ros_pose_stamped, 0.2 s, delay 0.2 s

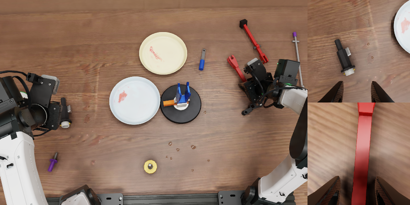R 405 -293 19, 50 30 -81, 51 -86 0, 38. L 269 326 211, 47 -7 -88, -22 -98 -4, 30. Camera 36 40 917, 32 1 -95, -2 -100 -1
right_pose: {position: {x: 0.4054, y: -0.2929, z: 0.0186}, orientation: {x: -0.918, y: -0.252, z: -0.296, w: 0.081}}
right_gripper: {position: 0.0377}
left_pose: {position: {x: 0.2688, y: 0.3263, z: 0.2110}, orientation: {x: 0.962, y: -0.111, z: 0.248, w: 0.009}}
left_gripper: {position: 0.0299}

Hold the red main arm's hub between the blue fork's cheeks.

right_pose: {position: {x: 0.4076, y: -0.2936, z: 0.0214}, orientation: {x: -0.917, y: -0.253, z: -0.299, w: 0.079}}
right_gripper: {position: 0.0331}
left_pose: {position: {x: 0.2687, y: 0.3263, z: 0.2112}, orientation: {x: 0.962, y: -0.111, z: 0.248, w: 0.009}}
left_gripper: {position: 0.0308}
